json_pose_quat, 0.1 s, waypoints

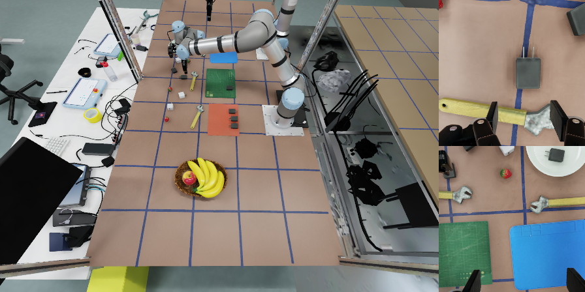R 502 -209 341, 4 -3 -100, -3 -100 3, 89. L 670 -5 80, -1 -1 -100, 11 -99 0, 58. Camera 438 1133 1019, -2 -48 -88, -100 -1 3
{"right": {"position": [0.502, -0.209, 0.341], "rotation": [0.014, 1.000, -0.016, 0.022], "gripper": 0.089}, "left": {"position": [0.670, -0.005, 0.080], "rotation": [0.002, 0.998, 0.057, -0.006], "gripper": 0.058}}

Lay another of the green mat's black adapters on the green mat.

{"left": {"position": [0.694, -0.013, 0.073], "rotation": [0.000, 0.999, 0.043, 0.001]}}
